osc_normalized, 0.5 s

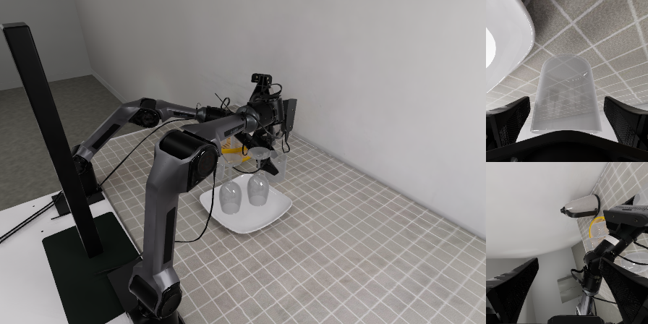R 464 -29 324, 48 83 -28, -25 -17 -95, 99. L 557 -25 69, 53 -45 -72, 65 76 0, 98. Camera -98 -715 684, 50 67 -54, 80 -60 1

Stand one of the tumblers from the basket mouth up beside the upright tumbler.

[0.000, 0.000, 0.000, 0.000, 0.000, 0.000, -0.99, 0.024, -0.017, 0.189, 0.000, 0.000, 0.000, -0.98]
